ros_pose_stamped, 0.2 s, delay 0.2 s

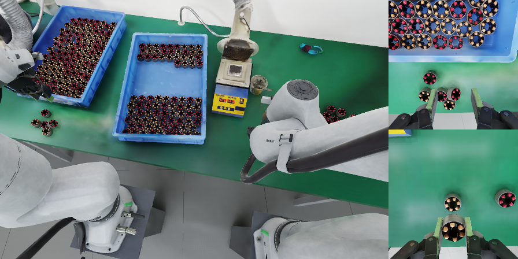R 316 -195 87, 0 -1 -100, 1 -100 0, 35. L 327 665 127, 5 0 -100, 2 -100 0, 55. Camera -2 -3 831, 40 8 -91, 19 -98 0
right_pose: {position: {x: 0.3160, y: -0.1951, z: 0.0875}, orientation: {x: 1.000, y: 0.004, z: -0.002, w: 0.003}}
right_gripper: {position: 0.0348}
left_pose: {position: {x: 0.3270, y: 0.6649, z: 0.1272}, orientation: {x: -1.000, y: -0.008, z: -0.027, w: 0.001}}
left_gripper: {position: 0.0553}

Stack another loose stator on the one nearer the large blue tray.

right_pose: {position: {x: 0.3160, y: -0.1951, z: 0.0875}, orientation: {x: 1.000, y: 0.004, z: -0.002, w: 0.002}}
right_gripper: {position: 0.0004}
left_pose: {position: {x: 0.3125, y: 0.7082, z: 0.1129}, orientation: {x: -1.000, y: -0.003, z: -0.006, w: -0.003}}
left_gripper: {position: 0.0551}
